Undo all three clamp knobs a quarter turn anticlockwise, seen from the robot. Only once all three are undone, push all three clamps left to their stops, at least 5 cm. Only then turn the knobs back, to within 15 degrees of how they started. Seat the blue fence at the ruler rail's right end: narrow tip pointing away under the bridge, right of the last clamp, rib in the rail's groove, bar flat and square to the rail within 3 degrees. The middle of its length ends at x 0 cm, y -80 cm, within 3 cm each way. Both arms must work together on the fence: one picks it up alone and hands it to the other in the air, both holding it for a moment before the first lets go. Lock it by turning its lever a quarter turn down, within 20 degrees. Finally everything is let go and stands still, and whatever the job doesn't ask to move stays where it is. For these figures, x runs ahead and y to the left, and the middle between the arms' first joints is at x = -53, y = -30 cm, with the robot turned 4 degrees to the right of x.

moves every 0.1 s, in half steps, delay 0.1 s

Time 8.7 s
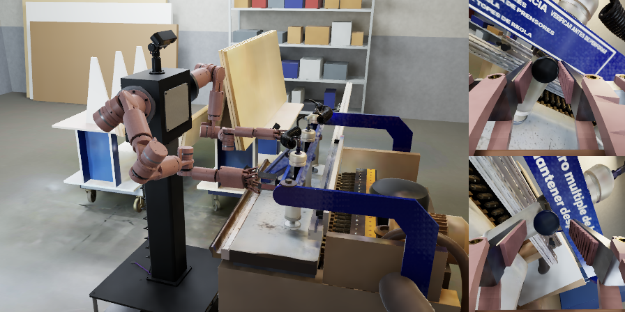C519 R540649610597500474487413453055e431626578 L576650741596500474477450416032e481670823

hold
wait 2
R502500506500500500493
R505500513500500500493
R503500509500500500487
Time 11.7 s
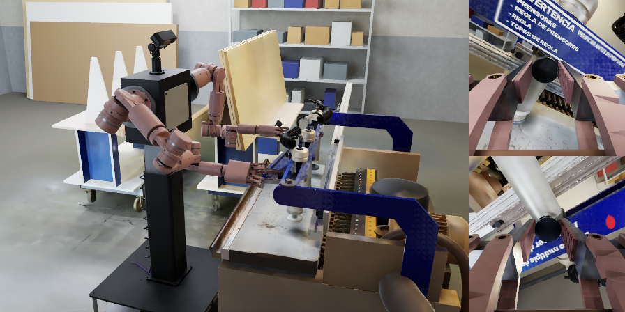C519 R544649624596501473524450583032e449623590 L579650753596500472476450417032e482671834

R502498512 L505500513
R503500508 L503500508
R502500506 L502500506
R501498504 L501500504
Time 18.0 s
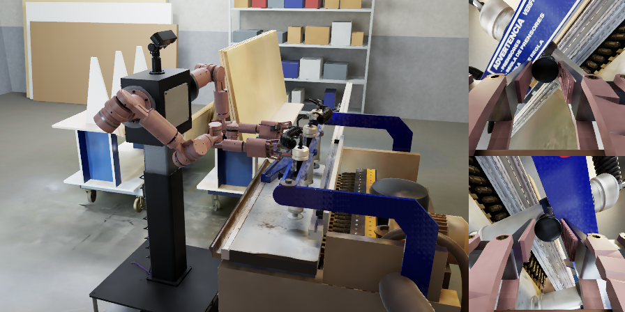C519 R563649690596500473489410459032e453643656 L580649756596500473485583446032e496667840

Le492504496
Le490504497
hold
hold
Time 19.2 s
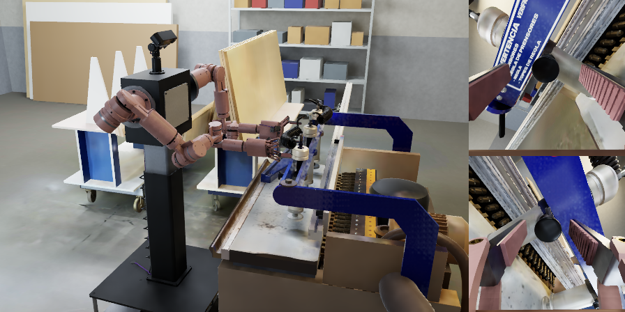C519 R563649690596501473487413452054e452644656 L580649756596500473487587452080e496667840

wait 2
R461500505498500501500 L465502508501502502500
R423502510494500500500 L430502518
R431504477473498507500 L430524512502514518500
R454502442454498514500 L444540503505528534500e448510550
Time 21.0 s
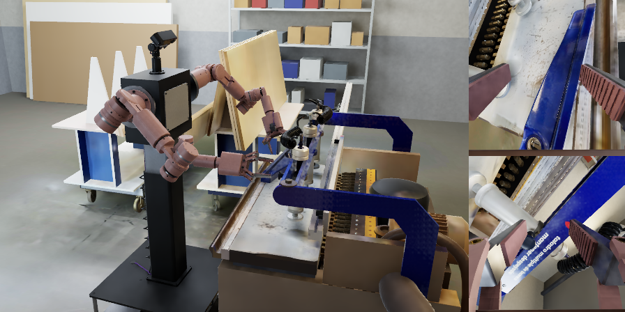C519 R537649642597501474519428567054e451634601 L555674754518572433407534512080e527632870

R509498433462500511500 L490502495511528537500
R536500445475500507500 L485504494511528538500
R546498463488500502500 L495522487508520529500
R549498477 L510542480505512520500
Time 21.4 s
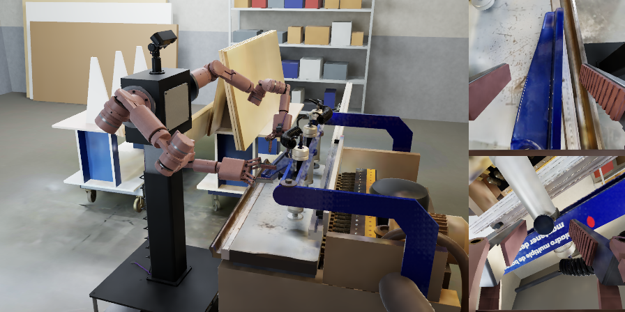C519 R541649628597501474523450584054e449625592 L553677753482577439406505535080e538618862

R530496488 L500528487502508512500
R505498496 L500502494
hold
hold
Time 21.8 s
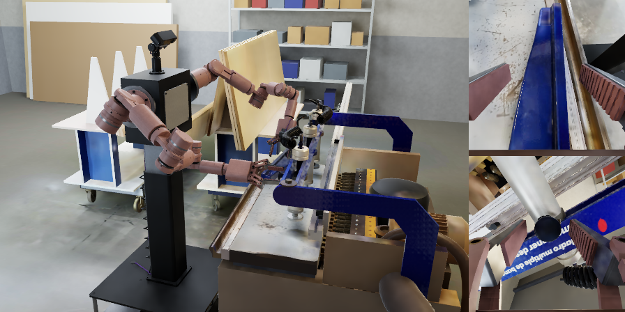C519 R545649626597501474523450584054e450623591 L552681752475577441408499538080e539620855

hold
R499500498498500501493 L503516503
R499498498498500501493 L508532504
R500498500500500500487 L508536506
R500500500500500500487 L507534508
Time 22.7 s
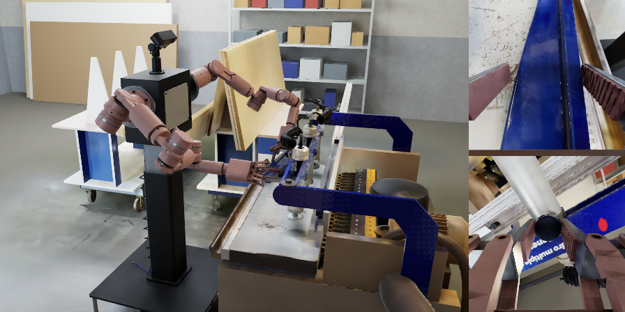C519 R545649626596501474522443579032e448624591 L556692755475577441408500539080e537624856

R499502498573502479493 L512512521
R499502498587502476493 L512506521
R497504499591500477493 L510502522
R500500500593498474490 L510500522
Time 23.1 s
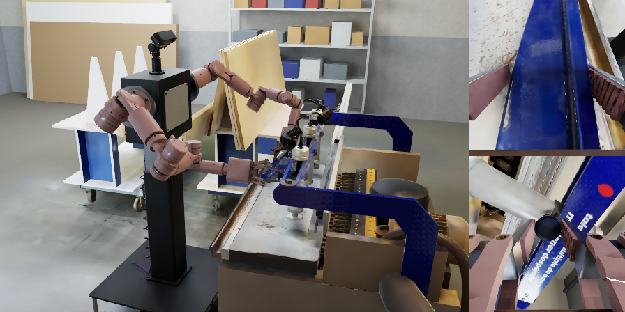C519 R545649626596501473511407536032e445630590 L558694759475577441408500539080e537625857

R499500498589500475490 L510502522
R497504497588500478490 L512502521
R499500498574500481490e468538505 L512500523
R499502498556500485490e471534508 L510500522
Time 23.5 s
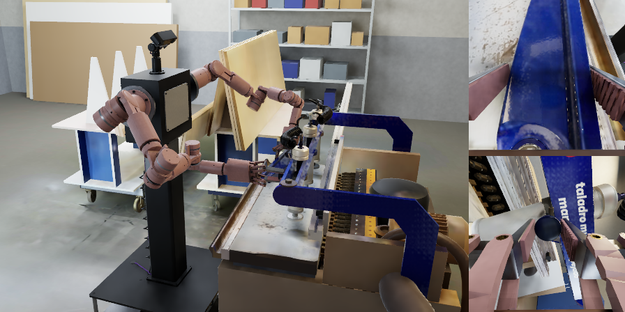C519 R545649626596501474491407464032e438637590 L560694764475577441408500539080e536624859

R499500498531500491490 L506500513
R497504499
hold
hold
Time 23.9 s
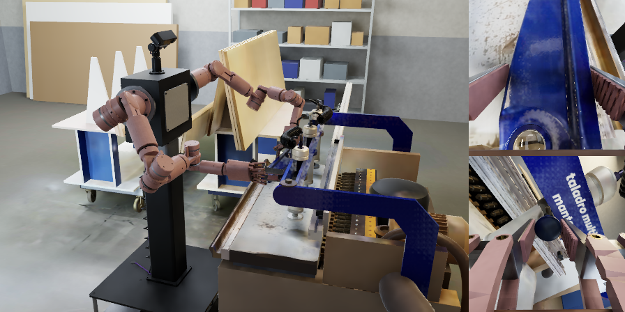C519 R545649626596501474487413452032e436640591 L561694766475577441408500538080e536624860

R500498500500500500540 L500500500500500500460
R500498500500500500540 L500500500500500500460
R500500500500500500540 L500502500500500500460
R500500500500500500522 L500500500500500500460
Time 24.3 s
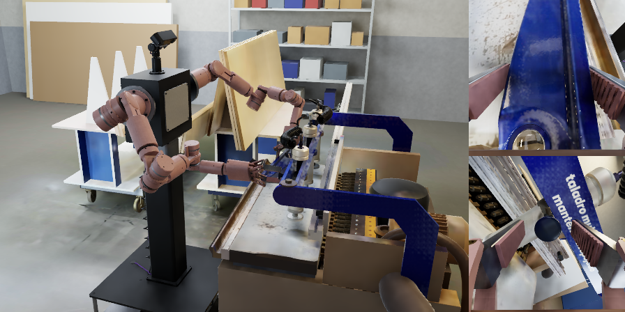C519 R545649626597501474487413452072e436640591 L561694766475577441408499539078e536624860

R500500500500500500508 L500500500500500500460
hold
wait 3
R463500511501502502500
R425500522503504501500
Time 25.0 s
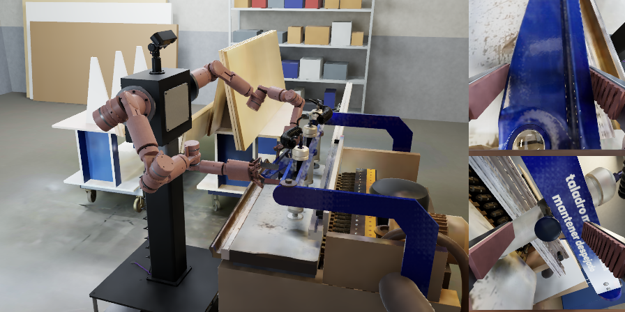C519 R542648627596500473487413452080e436642593 L561694766475577441408499539078e536624860

R435506525520516504500 L498492501
R454508525535530509500 L496482501
R471506525539534510500 L496480501
R483506525541532507500 L496480501
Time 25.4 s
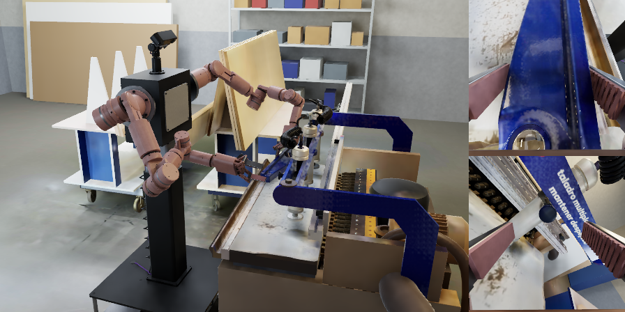C519 R531649630590510459482422440080e437649604 L560693767475577442408499539078e536623861

R486506522541532507500 L494478502
R484506522541534509500 L494476500
R484504522541536509500 L492474501
R484504522541534509500 L492474501
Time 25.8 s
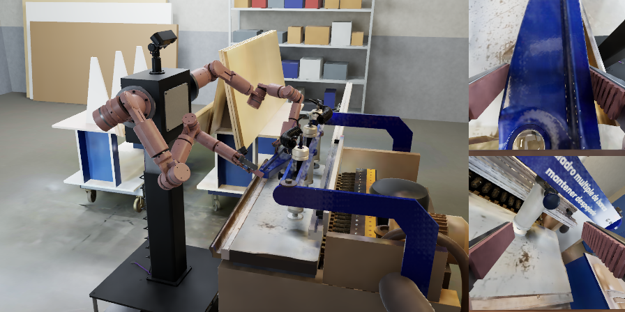C519 R527651635573534441466443425080e446652630 L558687767475577442408499539078e536621863

R484504522539534508500 L489472500
R484504522539534508500 L489472500
R486504520537532508500 L490474501
R489502517532528506500 L490476501
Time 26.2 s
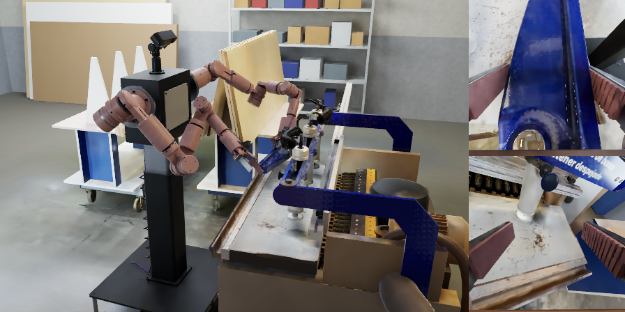C519 R524652638557553437451461422080e452648646 L556682767475577442408499539078e536619865

R494500508516514503500 L496486499
L500496500
Re494504508
Re494504508
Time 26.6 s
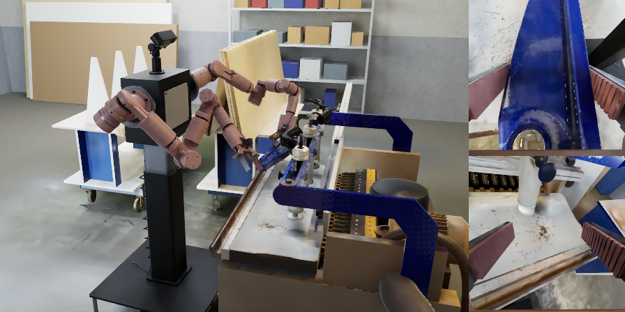C519 R523652639549561438444468424080e455644652 L555680768475577442408499539078e536618866

hold
hold
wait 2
R500502506509508501500 L486500467500492500490
R500504511518516504500 L471498434500484500490
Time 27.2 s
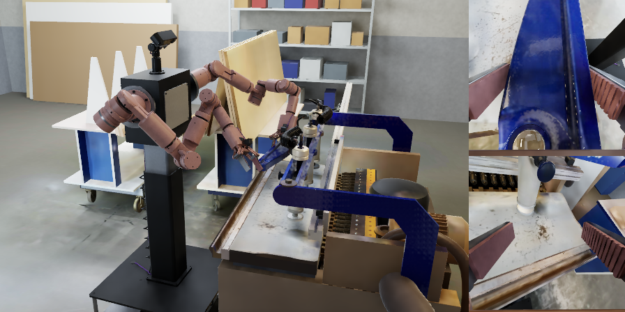C519 R522653640547563438442469424080e455642655 L555680765477578441406499535079e536619865

R501506516523522507500 L458498415500484500490
R501506521528526507500 L454498404499482498490
R501504521530524507500 L455498401498480501490
R501506521530526507500 L456500399500482500490
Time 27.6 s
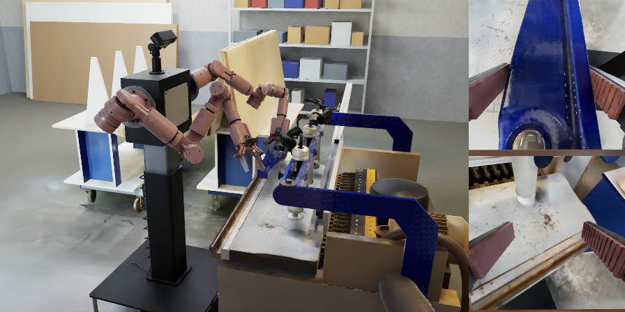C519 R523654643533577445430481431080e459635662 L546680746487578438402499520079e537624856

R502506523530526507500 L452498394499484498490
R499506522528526507500 L459496396499484498490
R499506522530526507500 L461496395500484500490
R501504521529524505500 L459496396498484501490e475544390
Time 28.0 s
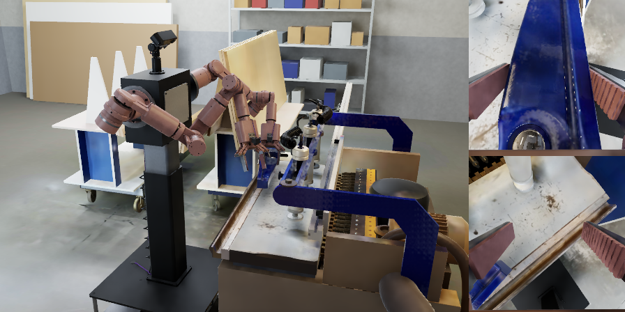C519 R522656648519589459417491444080e463625667 L538680723496578438400499505078e536632837

R501504521530526507500 L458496392497484499490e464542385
R501506521528526507500 L459498394498484501490
R503504520528526507500 L461496393500486500490
R501504521530526507500 L461496395500486500490
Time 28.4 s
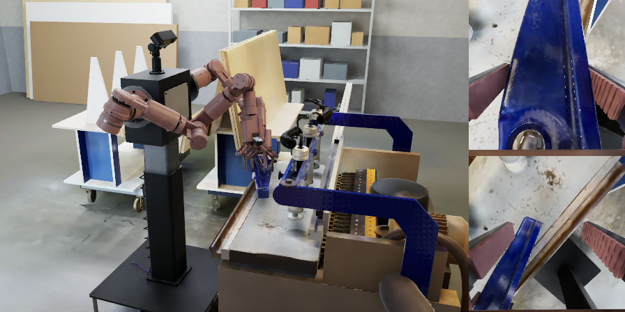C519 R522657652508596475409497459080e467617668 L531680703504578438400499494079e530637816

R501510521530526507500 L461496393499486498490e429512387
R502518518527524505500 L461498395500486500490e420508390
R501536510517514505500 L463496405499486503490
R499552504508506504500 L470496419498488501490
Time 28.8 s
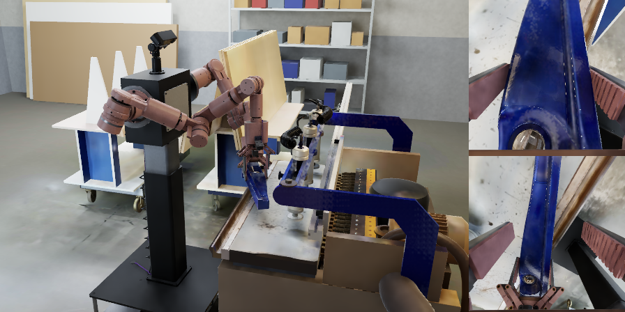C519 R523660656502600494403500476080e469612666 L524680681511578439402500482079e517638794

R497532503 L482498455
R498508501 L492498490
hold
hold
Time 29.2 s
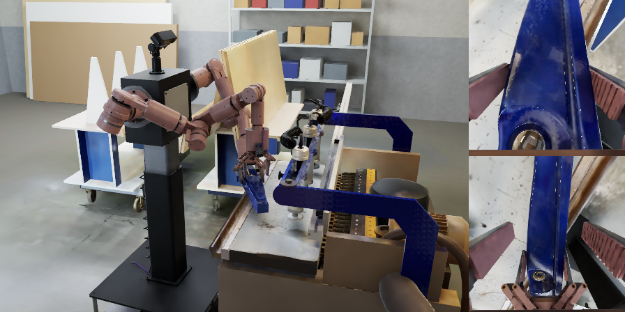C519 R523665657500600496403499478080e468616666 L521680673514578439402500478079e512635786

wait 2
R499522509
R500546517
R496552518
R496552518
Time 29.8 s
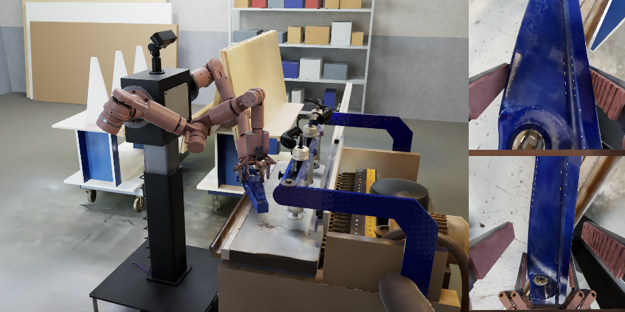C519 R523671659500600496402500478080e467618667 L521680673514578439402500478079e512635786

R496548518
R494544519e490528495
R493530523e492522494
R494518525
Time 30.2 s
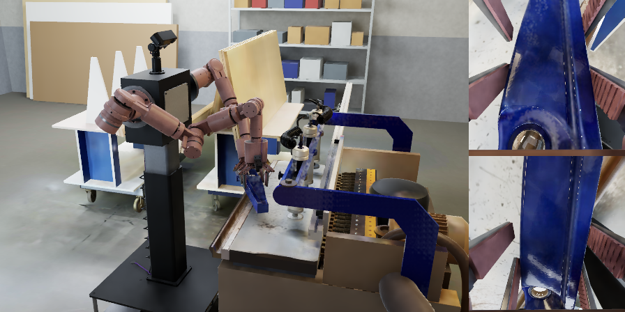C519 R522680663501600497402500478080e464624668 L521680673514578439402500478079e512635786

R495510527
R495504527
R498500513
R499500503e502504493
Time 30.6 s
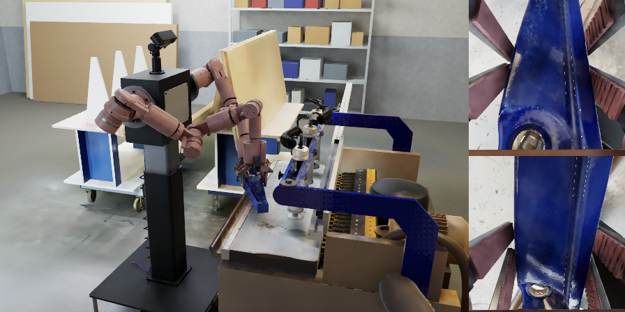C519 R521682669500600497403500478080e463625670 L521680673514578439402500478079e512635786

hold
hold
hold
hold
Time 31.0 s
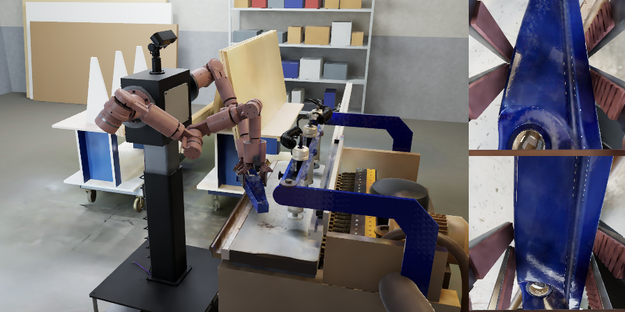C519 R521682669501600496403500478080e463625669 L521680673514578439403500478079e512635786

R500500500500498500460
R500500500500498500460
R500500500500500500460
R500500500500500500460
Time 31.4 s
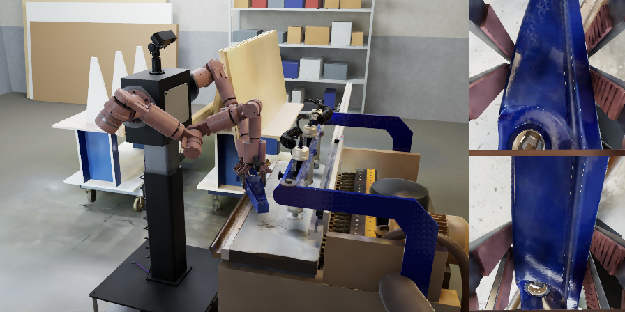C519 R521682669500600497403499478075e463625669 L521680673514578439403500478079e512635786

R500500500500500500460
hold
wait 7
L500500500500500500514
hold
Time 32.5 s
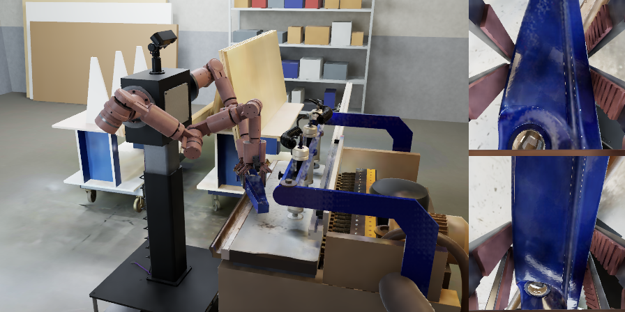C519 R521682669500600497403499478076e463625669 L521680673514578439403500478079e512635786

hold
hold
hold
L498478520
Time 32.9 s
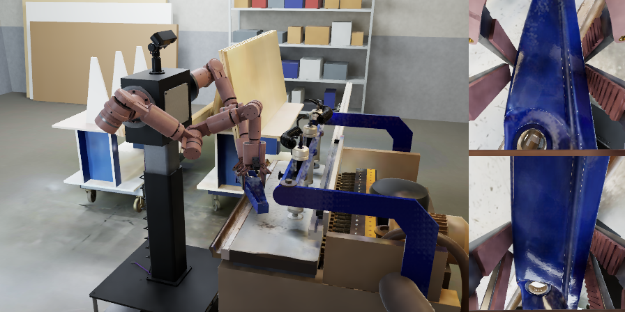C519 R520683669499600496403498477075e463625669 L521679672514577438402500478080e512635786

L494456538
L489440548
L491432558e506508513
L494432561e503506509
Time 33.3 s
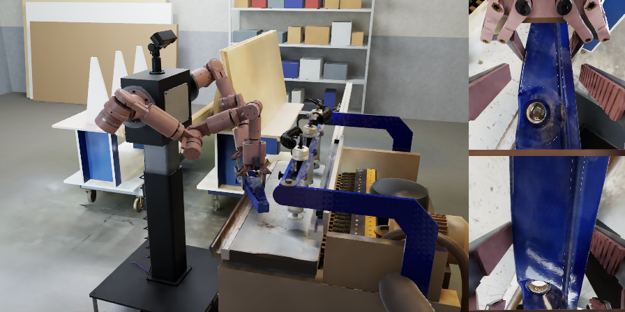C519 R520683669499600496403498477075e463625669 L519668681514577438402500478080e515635789

L490432556
L496460531
L500490506
hold
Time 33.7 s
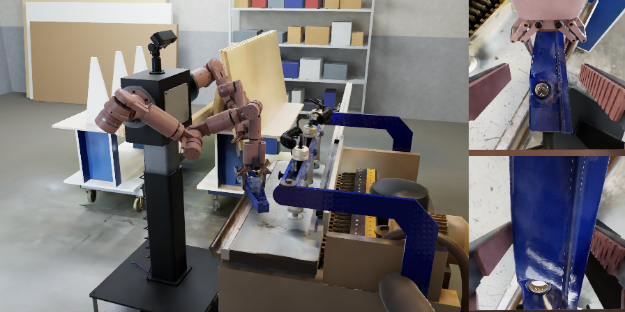C519 R520683669499600496403498477075e463626669 L518657690514577437402500478080e516635791

hold
R491500463500488500490 L505500520500502500500
R482500424500478500490 L509498537
R477504398500474500490 L515498554502504499500
R474504384500470500490 L518498564502506499500
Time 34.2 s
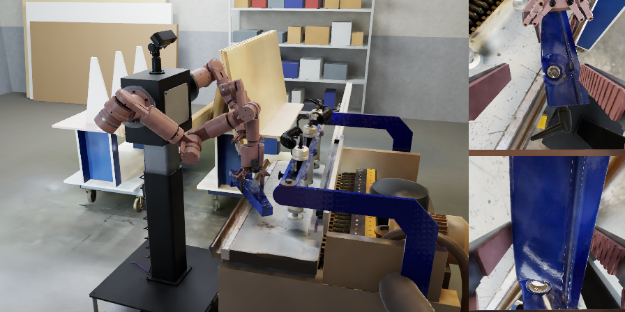C519 R518683658500600497406499465075e463630663 L519657696513577437402500480080e518637794

R474504382499470498490 L521498567500506500500
R475502380499472498490 L520498569500506500500
R478504381498468501490 L518496570500506500500
R481504384498466501490 L520498569
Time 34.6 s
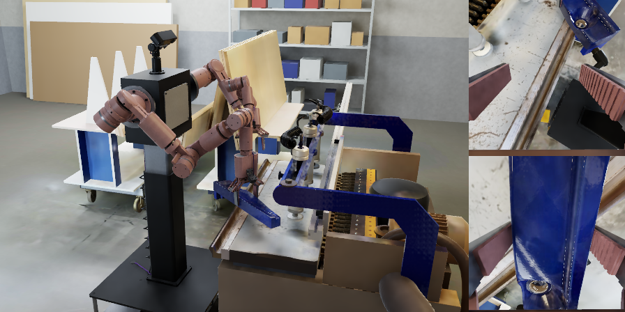C519 R513683634502600498418500443075e462638645 L523656710510577437401500485080e523640805

R486504386500464500490 L520498569500504500500e509516550
R490506387499462498490 L517498568500506500500
R499510392498458501490 L519496567500506500500
R506510394498456501490 L520496569500506500500
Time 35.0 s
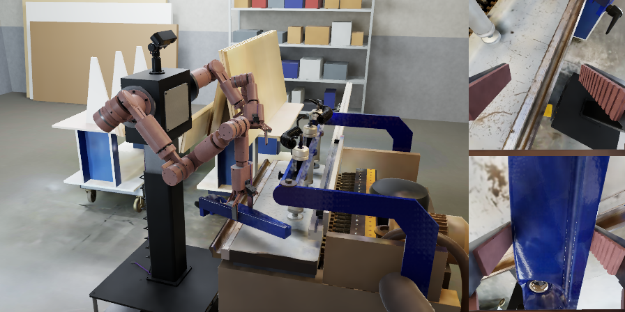C519 R510685610502600498440500420075e460640626 L527656725507577437401500490080e526643816

R513512404500456500490 L520498569500504500500
R519514409500456500490 L522498569500504500500
R534510433500472500490 L518498559500504500500
R547508458500488500490 L516498547500502500500
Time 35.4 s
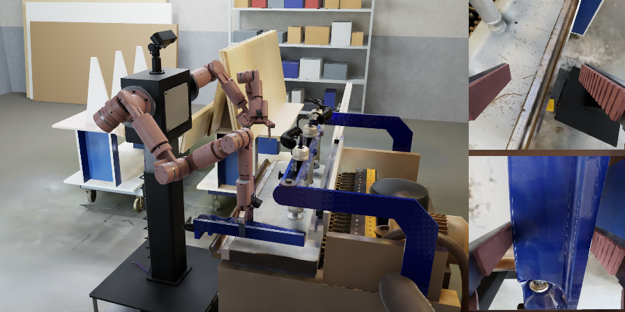C519 R514688590503600499469500405075e460635611 L530655740504577436400500494080e528643829

R529504481 L507500525
R505500496 L503500508
hold
hold
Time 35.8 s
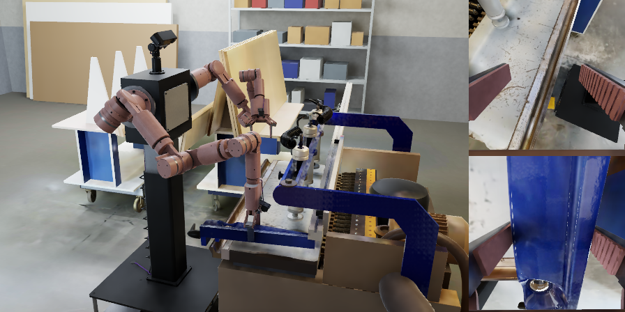C519 R519688586503600499473500404075e463628609 L532655745503577436400500495080e528643834

hold
R504514499500502506490
R507528495502506512490
R504528499503504509490
R503522501
R502518499
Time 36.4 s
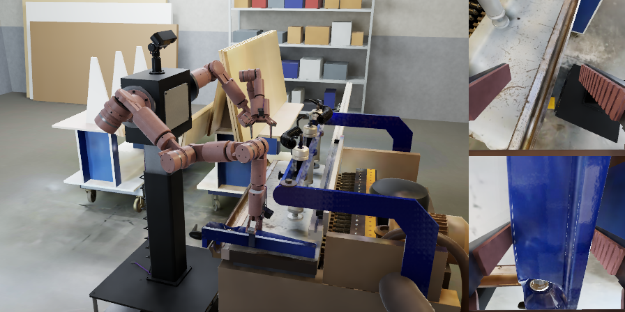C519 R520693585497600501470500405075e465624610 L532655745503577436400500495080e528643834

R504516499
R506512498
R510506499
R506502500
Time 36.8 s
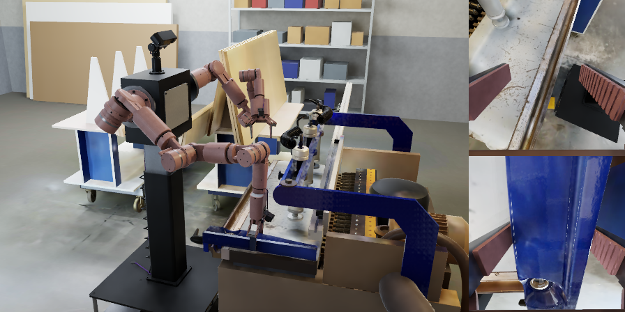C519 R521696585497600501470500405075e465623610 L532655745503577436400500495080e528643834

hold
hold
hold
R500500500500500500514
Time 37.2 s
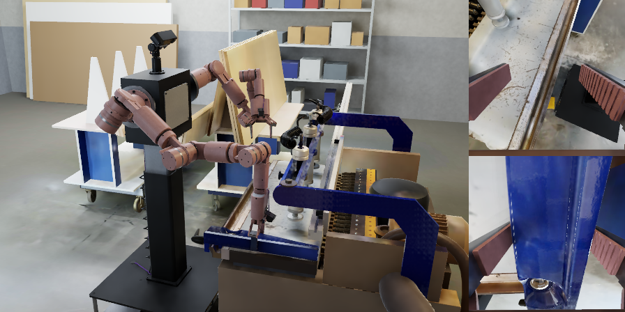C519 R522696585497600501470500405075e466621610 L532655745503577436400500495080e528643834

R500500500500500500507
R500500500500500500506
hold
hold
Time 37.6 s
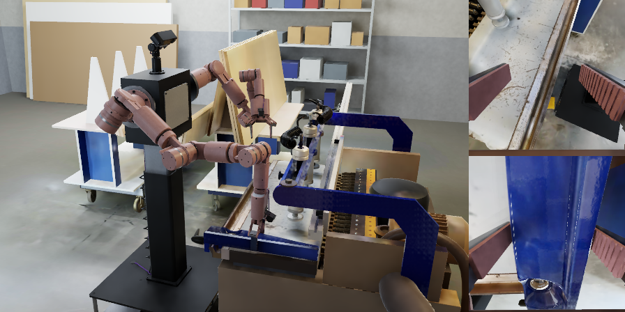C519 R522696585497600501470500405079e466621610 L532655745503577436400500495080e528643834

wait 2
R496474501
R492448503
R486436503
R480430505
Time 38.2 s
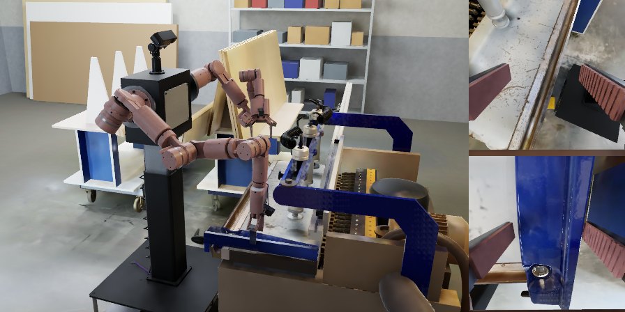C519 R521689585497600501470500405080e466621609 L532655745503577436400500495080e528643834

R491460499
R499492498
hold
hold
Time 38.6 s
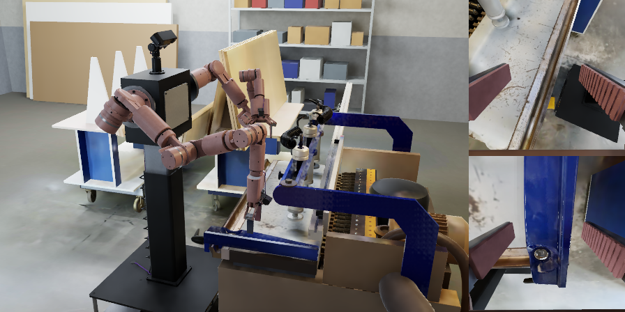C519 R519681586498600501470500405080e465622609 L532655745503577436400500495080e528643834

R465492516490498501460
R430486531481498500460
R416488538474496498460
R408490545470496500460
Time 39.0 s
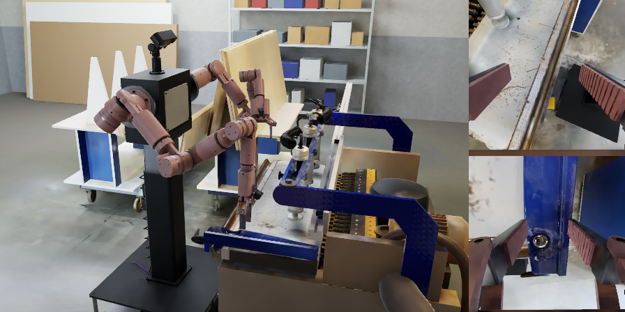C519 R506678591497599488472488405036e460633611 L532655745503577436400500495080e528643834

R409500549471496502464
R414504551473496501477
R419514554475496500500
R424520556477496500500
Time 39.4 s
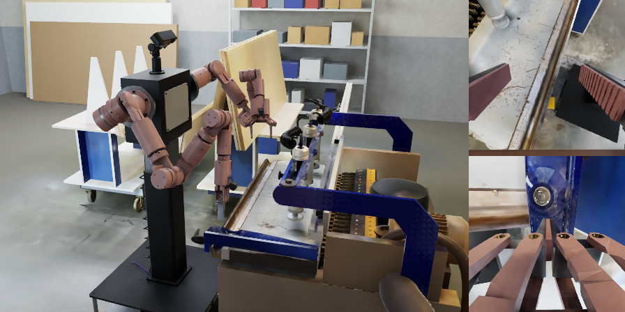C519 R489679601496595470475470408000e451647617 L532655745503577436400500495080e528643834

R417532573479498501500e437568630
R431538569481498500500
R440538559482496502500
R446536553484496501500
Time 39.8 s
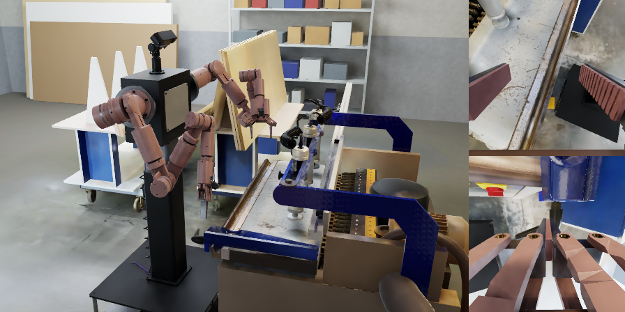C519 R474685614497589454476455414000e439660640 L532655745503577436400500495080e528643834

R468520530490498501500e453518546
R492504507e483504531
R499502504
hold
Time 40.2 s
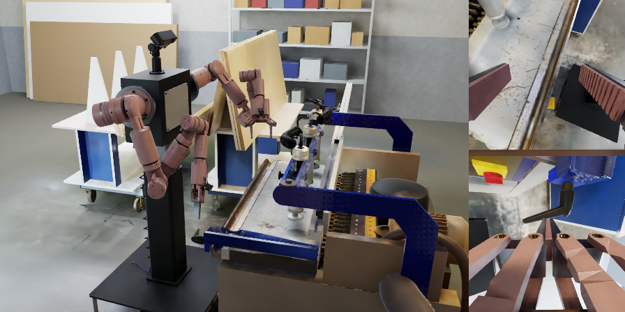C519 R468688619497586449477450417000e431663647 L532655745503577436400500495080e528643834

hold
hold
R503520497
R507540495
R503548497497500503500e460510537
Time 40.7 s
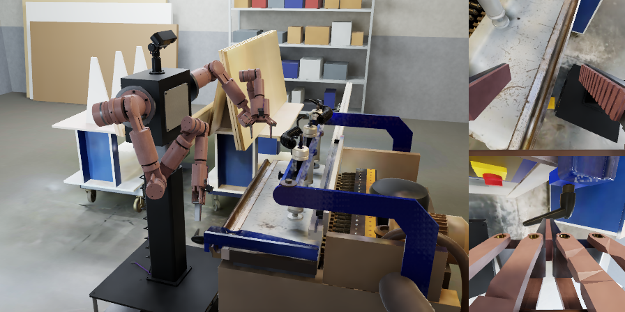C519 R469691618497586449477449417000e428664648 L532655745503577436400500495080e528643834

R501550497491500505500e458508542
R497552499487500505500
R494552496483500506500
R494548487479498507500
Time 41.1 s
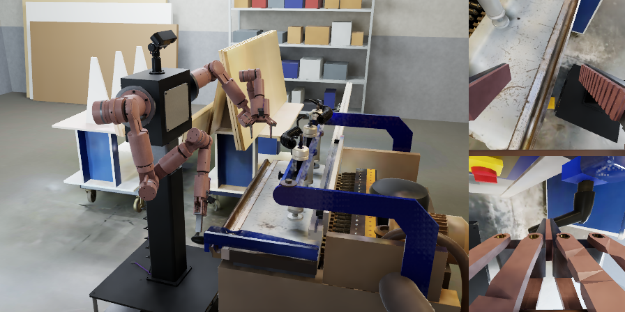C519 R470703617494580440478441422000e420666653 L532655745503577436400500495080e528643834

R493546481479498507500
R491542474479500507500
R489538470477500508500
R488528466477500508500
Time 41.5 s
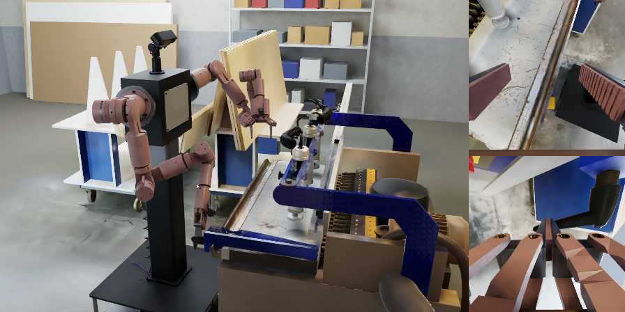C519 R468713612491569428482428434000e416667653 L532655745503577436400500495080e528643834

R488522464479500505500
R490516465480500505500
R491510467483500506500
R496506482491500503500
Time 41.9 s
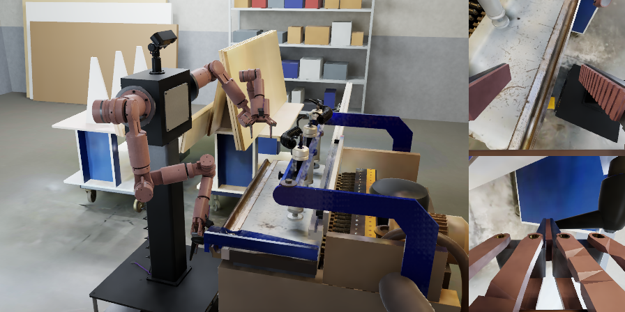C519 R466716605488558419485418444000e415667652 L532655745503577436400500495080e528643834

hold
R502482531
R504464560
R507462569
